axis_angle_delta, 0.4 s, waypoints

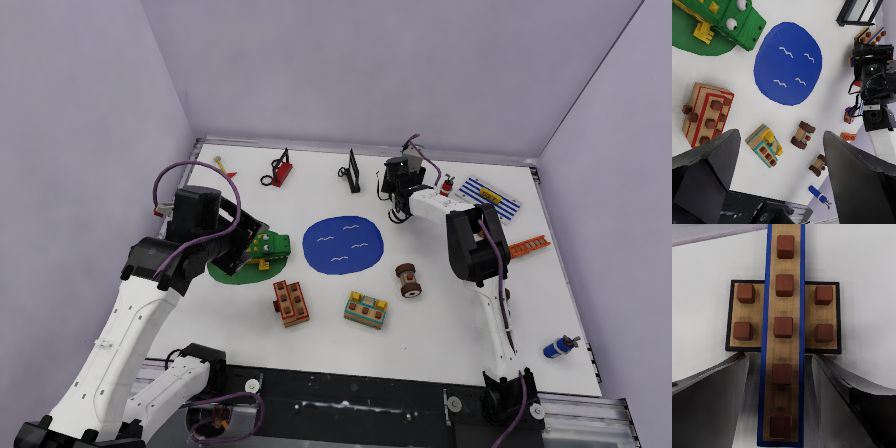R 611 -123 26, 84 -20 -51, -23 -97 -1, 53. L 241 231 244, 69 -12 -72, 58 -49 65, 73. Camera -135 50 882, 56 2 -83, 7 -100 3

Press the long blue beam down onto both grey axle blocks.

right position: 0.0 0.0 0.0; rotation: -0.50 0.28 0.82 0.1; gripper: 1.1
left position: 0.0 0.0 0.0; rotation: -0.70 -0.50 0.52 0.1; gripper: 7.4
